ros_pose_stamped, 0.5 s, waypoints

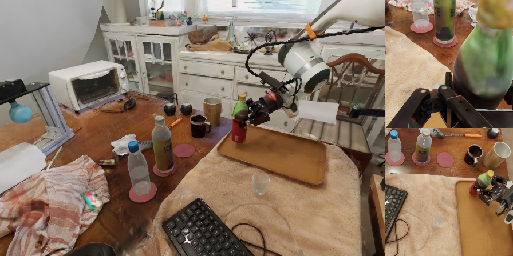R 589 -130 145, 65 62 -43, 69 -72 1, 57. Camera 378 525 532, 45 -72 -53, -85 -52 -2
pose: {position: {x: 0.5887, y: -0.1297, z: 0.1452}, orientation: {x: -0.784, y: -0.320, z: -0.496, w: 0.193}}
gripper: {position: 0.0569}

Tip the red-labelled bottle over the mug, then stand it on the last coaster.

pose: {position: {x: 0.5790, y: -0.1206, z: 0.1747}, orientation: {x: -0.779, y: -0.327, z: -0.493, w: 0.207}}
gripper: {position: 0.0171}
